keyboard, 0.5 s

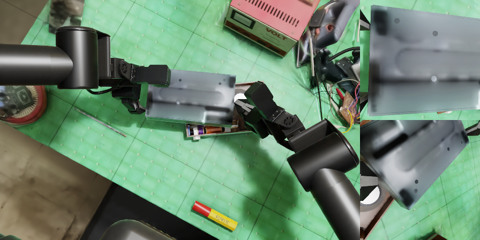R 160 976 198, -44 76 47, 72 -1 70, 0. L -98 990 235, 32 95 -4, -7 -1 -100, 83. Camera 1059, 0 99 16, 100 0 0

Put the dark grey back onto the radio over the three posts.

R> d76 f6 w4 q9 L> d73 f2 s34 q9 x1
